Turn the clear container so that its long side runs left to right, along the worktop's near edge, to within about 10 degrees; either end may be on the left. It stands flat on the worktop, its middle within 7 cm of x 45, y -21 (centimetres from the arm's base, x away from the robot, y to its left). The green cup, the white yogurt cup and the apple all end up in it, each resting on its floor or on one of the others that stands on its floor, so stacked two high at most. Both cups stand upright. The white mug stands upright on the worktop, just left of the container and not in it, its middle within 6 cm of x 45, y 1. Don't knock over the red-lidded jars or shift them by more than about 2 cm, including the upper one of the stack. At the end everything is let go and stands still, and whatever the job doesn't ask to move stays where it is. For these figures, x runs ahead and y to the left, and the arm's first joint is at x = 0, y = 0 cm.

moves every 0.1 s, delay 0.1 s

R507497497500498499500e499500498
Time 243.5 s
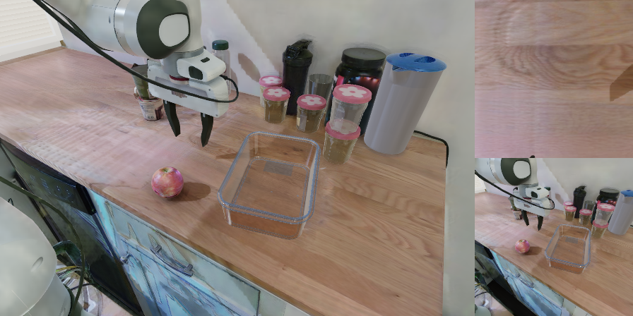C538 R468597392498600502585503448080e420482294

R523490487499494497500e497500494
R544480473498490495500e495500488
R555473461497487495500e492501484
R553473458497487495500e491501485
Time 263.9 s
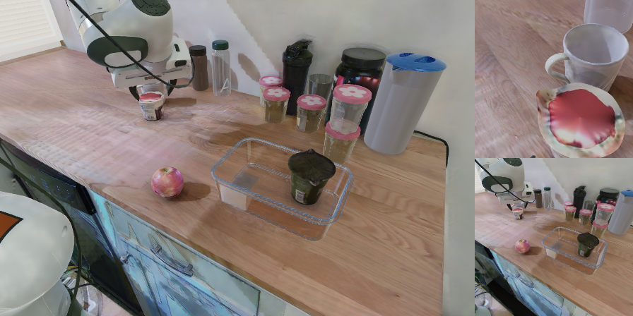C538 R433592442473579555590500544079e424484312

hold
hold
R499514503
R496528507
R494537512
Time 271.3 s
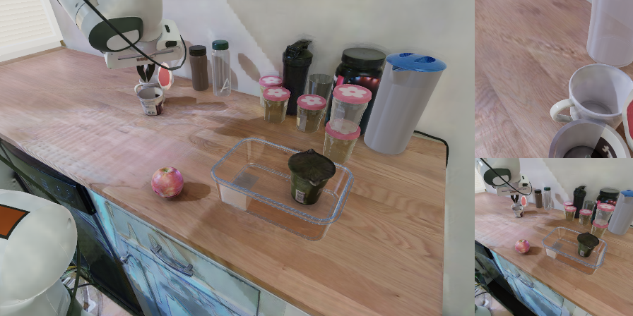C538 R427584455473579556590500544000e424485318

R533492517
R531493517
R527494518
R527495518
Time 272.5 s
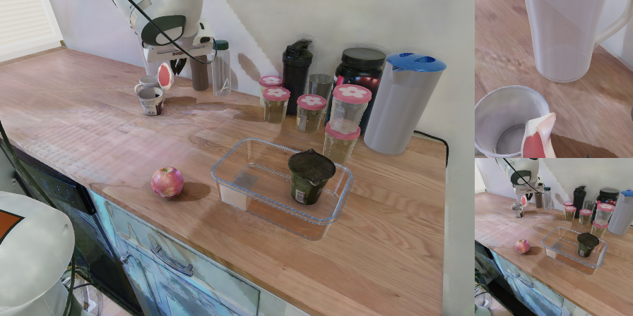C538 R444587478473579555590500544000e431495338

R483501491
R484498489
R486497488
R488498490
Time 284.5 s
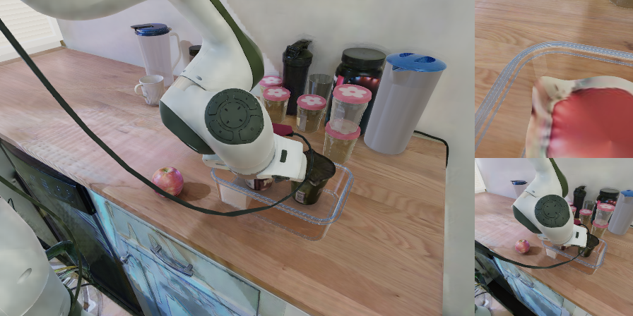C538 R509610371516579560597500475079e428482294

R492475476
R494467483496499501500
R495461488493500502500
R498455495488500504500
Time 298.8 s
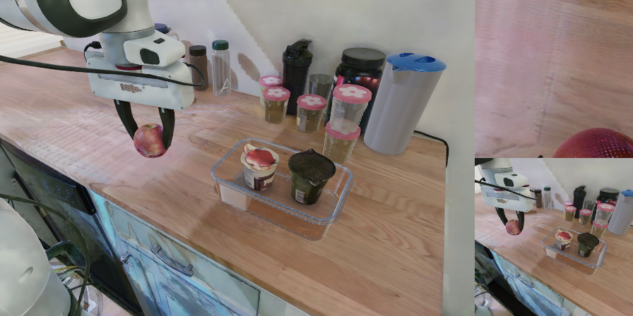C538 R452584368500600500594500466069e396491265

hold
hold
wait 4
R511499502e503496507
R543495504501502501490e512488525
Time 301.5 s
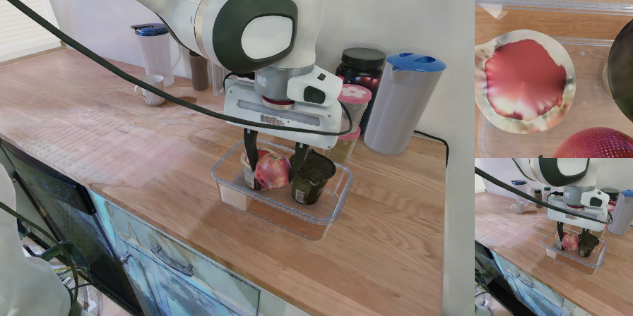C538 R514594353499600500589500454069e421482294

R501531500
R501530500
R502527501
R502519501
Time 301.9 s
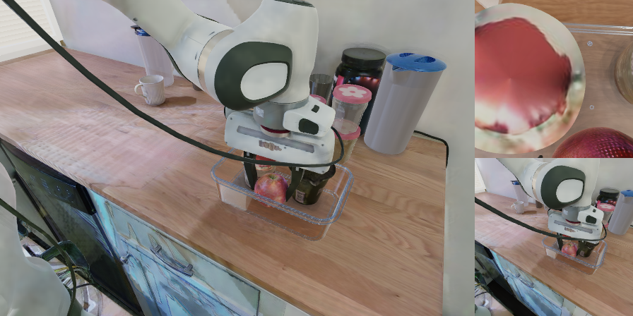C538 R514606352500600500589500454069e427482297

R501514501
R501507500500500500514
R501502500500500500512
R501501500500500500509
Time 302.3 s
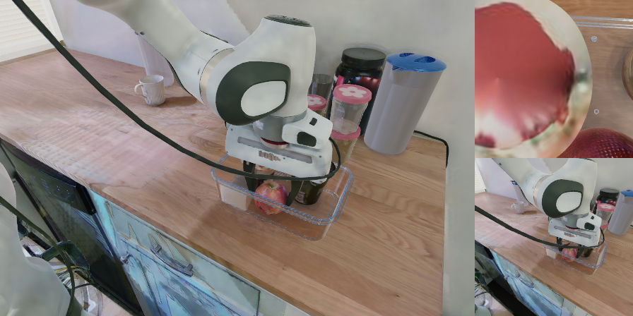C538 R515611353500600500589500454075e430482299

hold
hold
hold
R500488500
R501474501
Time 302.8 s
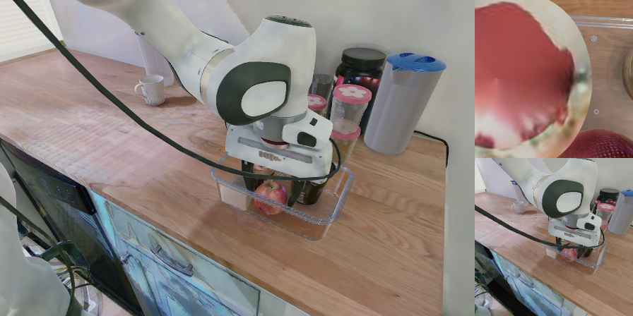C538 R515610353500600500589500454079e429482299

R499459500
R498455499
R498456499
R499457500
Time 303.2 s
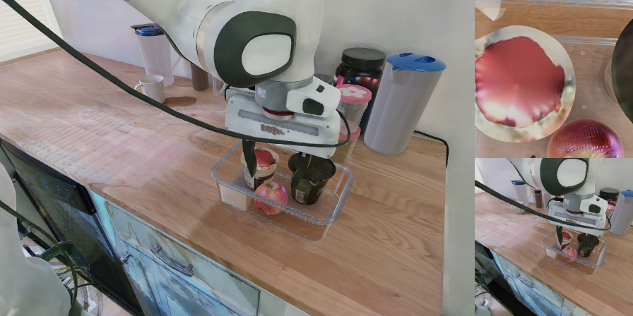C538 R515594353500600500589500454079e422482294

R499475500
R499494500
R499506500
R500502501
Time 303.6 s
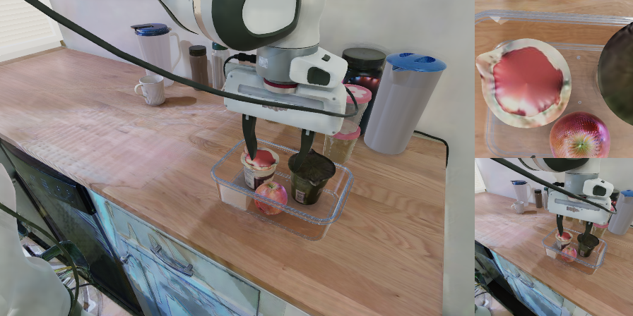C538 R515586353500600500589500454079e419482292

hold
hold
hold
hold
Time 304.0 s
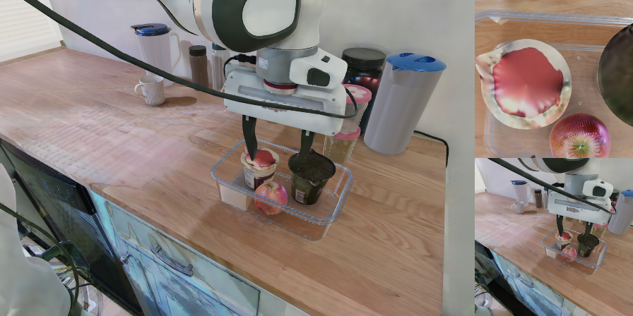C538 R515586353500600500589500454079e419482292

hold
R500499505e502500501
R501497519e508500505
R501493540500499500500e517500512
R498491560499497500500e525501520
R492489576499497500500e528503527
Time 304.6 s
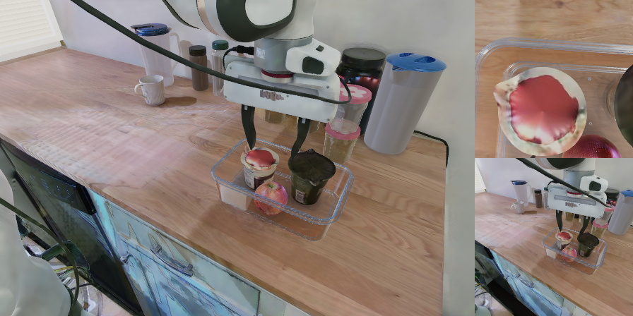C538 R514584364500600500590500456079e423482295

R483489589499497500500e529505534
R471490600499496500500e527509542
R457492607499496500500e523513549
R442494608499496500500e516517554
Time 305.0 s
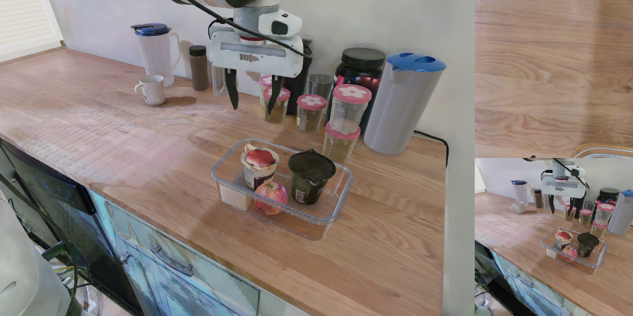C538 R503580403500600500592500462079e433485310

R428497604499496500500e506520557
R413500600499496500500e496524559
R402504592499497500500e489527558
R407506572500498500500e484528549
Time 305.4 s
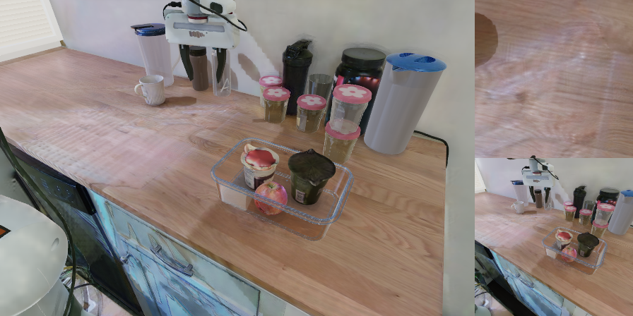C538 R468580446500600500595500468079e434493332

R410506557500497500500e480526541
R413506544e477525534
R427506532500499500500e478522528
R448505521500499500500e484517518
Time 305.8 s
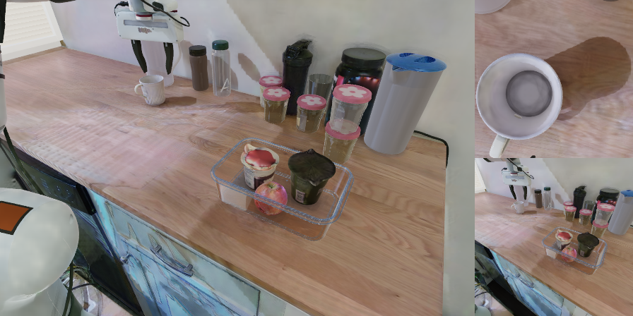C538 R429583468500600500596500472079e425503349

R472502510e491509510
R492500504e497504504
R502500501
R503500499
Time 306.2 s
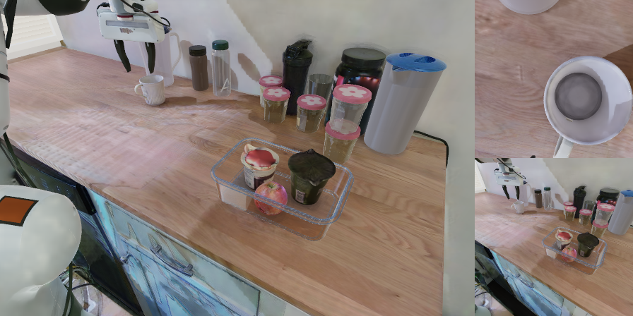C538 R417584473500600500596500472079e421507353

hold
hold
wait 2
R496507511500499499460
R492513522499500497460
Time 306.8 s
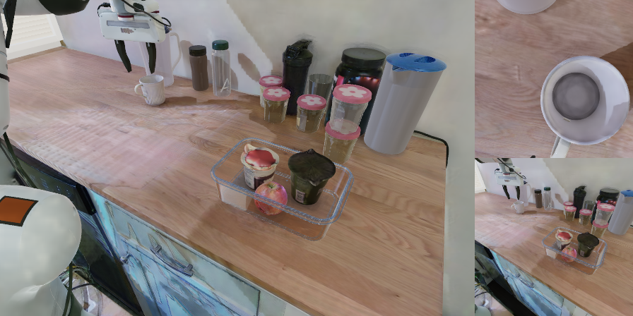C538 R417584473500600500596500473073e421509354

R489518529499500496465
R489517529499500496484
R493515523499500496494
R495518518499501497500
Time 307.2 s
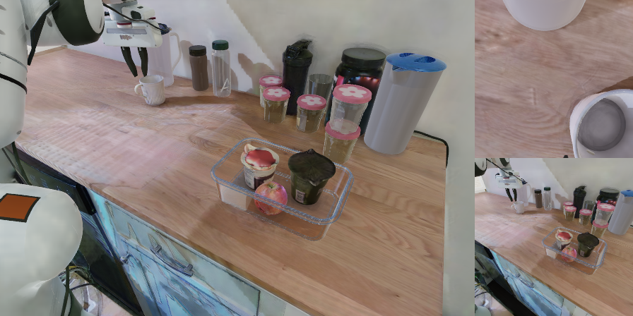C538 R413591483505600499596495473032e418521363

R497523511
R500522505
R502511502
R501510501
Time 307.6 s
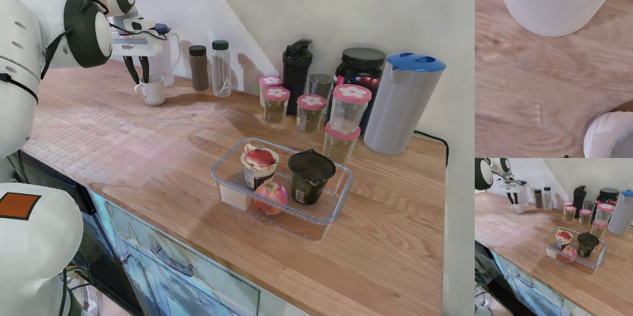C538 R412600487506600498596493473031e416531368

R500512501
R500512501
R501506501500500499469
R501499500500500499469
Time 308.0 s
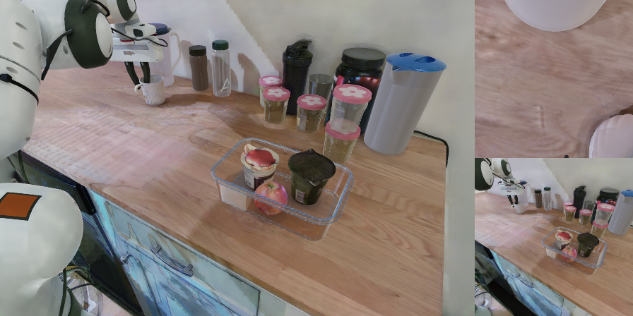C538 R412604487506600498596493473024e416531369

R501499500500500500484
R500500500500500500495
R500500500500500500495
R500500500500500500495
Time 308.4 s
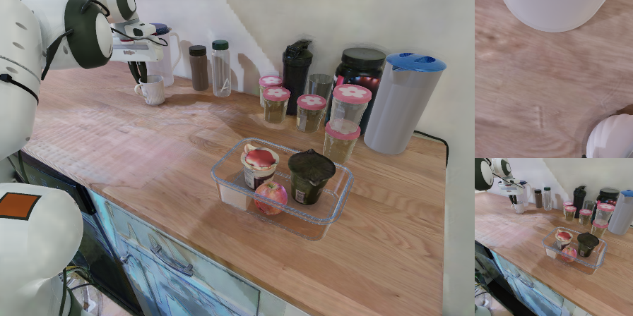C538 R412604487507600498596493473006e416531369

R500489500
R500478500
R500480500
R500492500
R500503501
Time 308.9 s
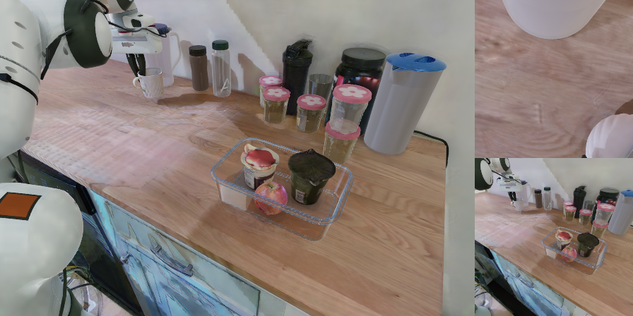C538 R412598487507600498596493473006e416531369

R500502501
R500497501
R500497500
hold
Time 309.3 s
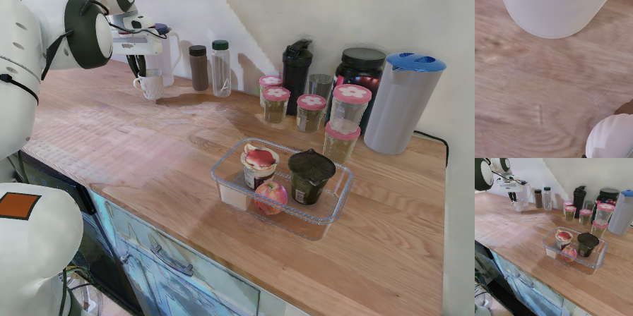C538 R412598487507600498596493473006e416530368

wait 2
R507500487
R515500474
R516499473
R514499475
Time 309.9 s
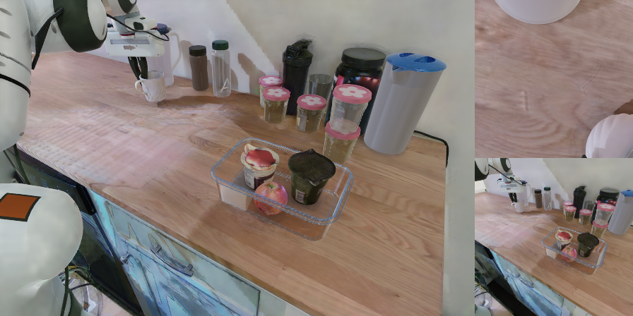C538 R416598481507600497596493473006e418521363

R513503476
R517503469
R520498467
R518499469
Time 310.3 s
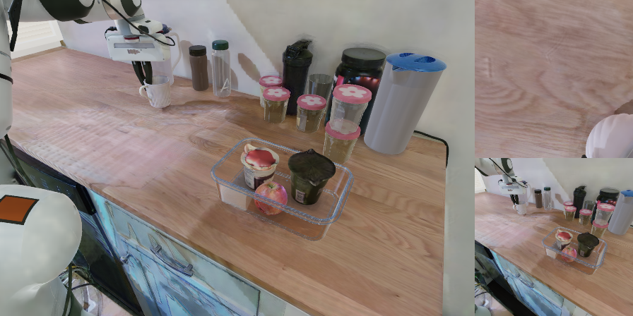C538 R422598470507600497596493473006e421508354

R516502470
R517502470
R518500469
R518499469
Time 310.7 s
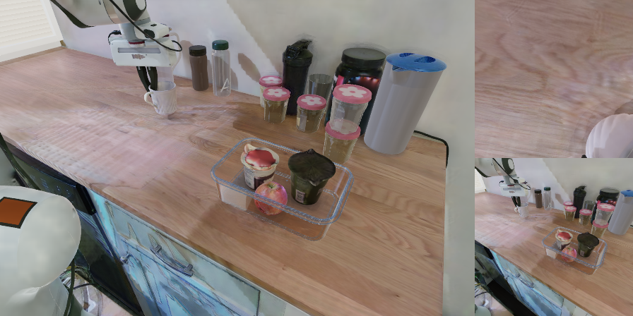C538 R429598457507600497596493473006e423499344

R518500470
R517500470
R517500470
R517500469
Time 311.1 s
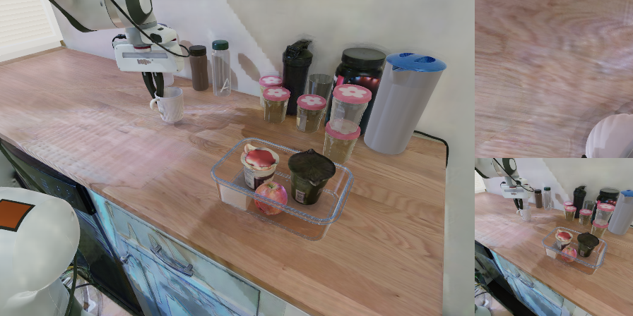C538 R437598445507600497596493473006e425492334

R518500469
R517500470
R517500470
R518500470
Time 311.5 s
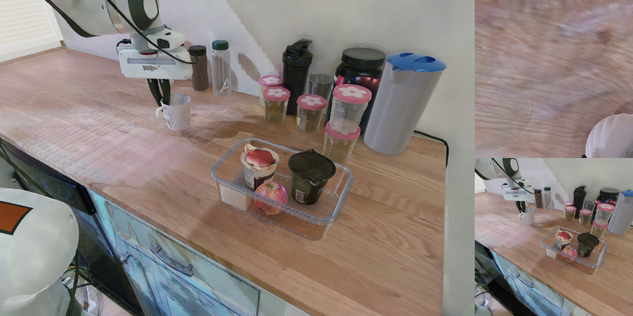C538 R444598432506600497596493473006e426488324

R518500470
R518500470
R517500470
R517500470
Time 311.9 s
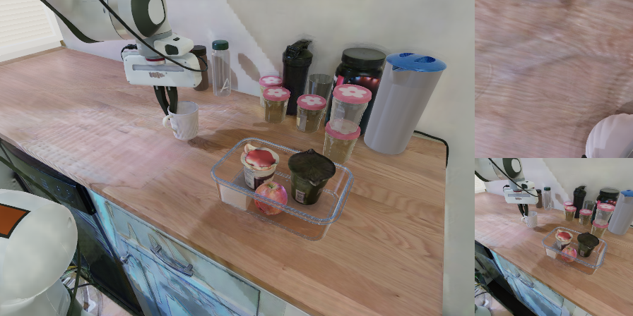C538 R451598419506600497596493473006e426484314

R518499470
R518499470
R517500471
R517501471
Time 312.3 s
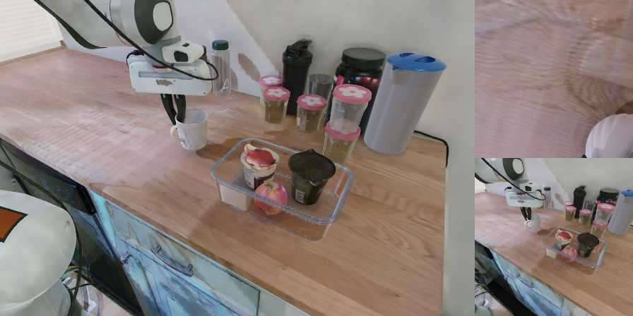C538 R459598407506600497596493473006e426483304

R518502470
R512501481
R508504486
R507507488
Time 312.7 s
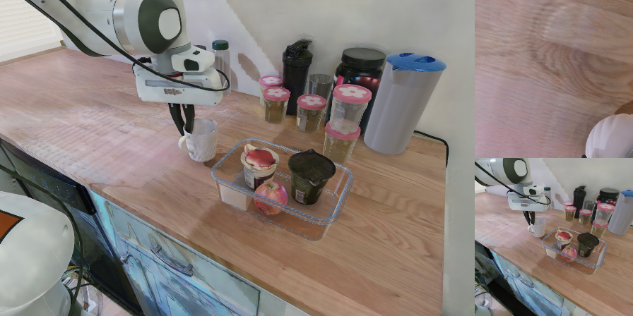C538 R465599397506600498596493473006e426482296

R508513488
R506514493
R500508500501500499525
R500503501500500499525
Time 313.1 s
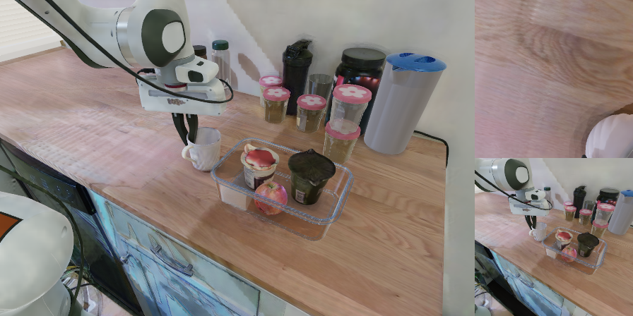C538 R467603393506600498596493473009e426482296

R500499500500500500518
hold
hold
hold
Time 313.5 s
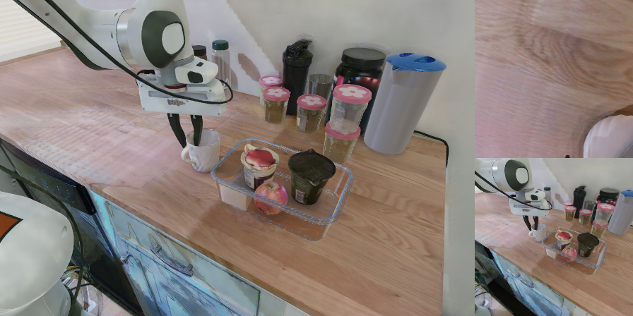C538 R467603393507600498596493473030e426482296

hold
R500488500
R500476500
R500461500500500500540
R499458499500500500540
R499458499499500500536
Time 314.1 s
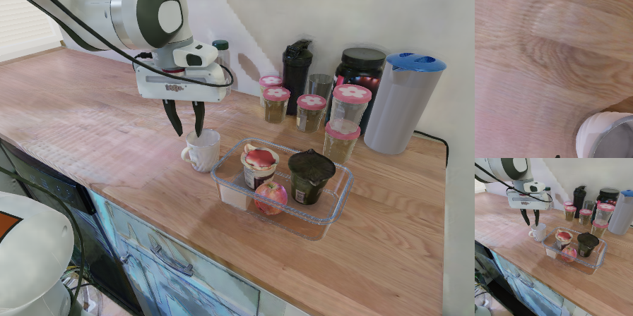C538 R467592393507600499596493473053e425482291

R499459499499500500517
R499476500499500500507
R499493500
R499505500
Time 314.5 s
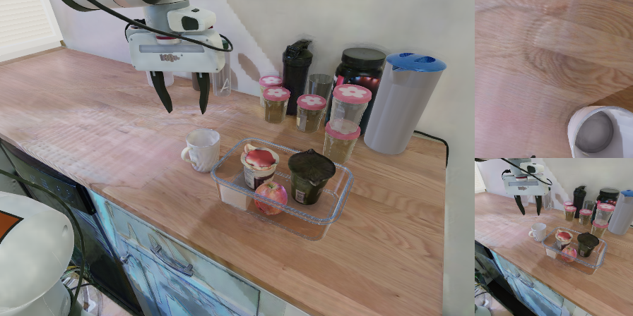C538 R467579393507600498596493473079e424482285

hold
hold
hold
hold
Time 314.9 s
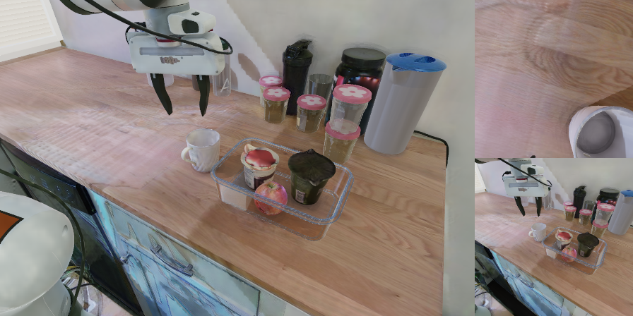C538 R467580393507600498596493473079e424482286

hold
hold
hold
hold
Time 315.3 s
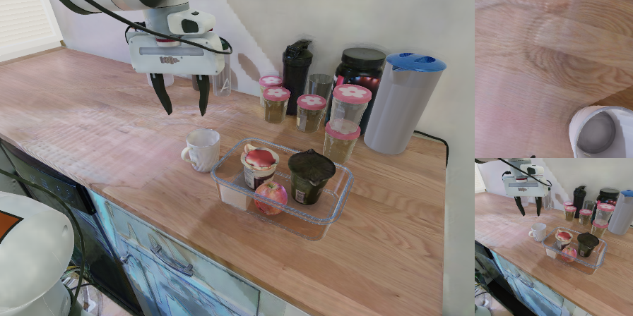C538 R467580393507600498596493473079e424482286

hold
hold
hold
hold
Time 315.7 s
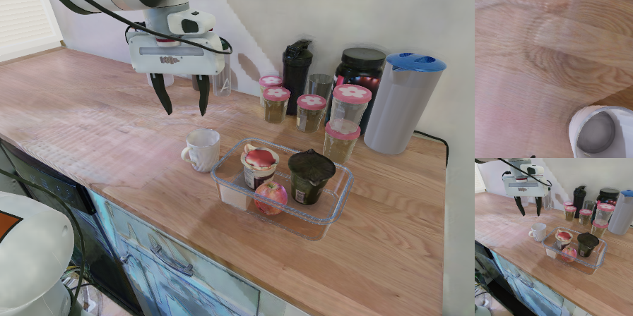C538 R467580393507600498596493473079e424482286

hold
hold
hold
hold
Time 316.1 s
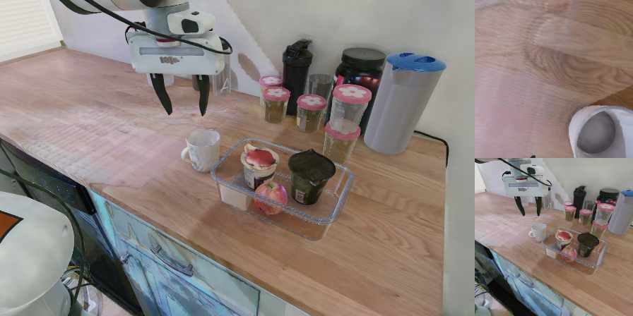C538 R467580393507600498596493473079e424482286

done
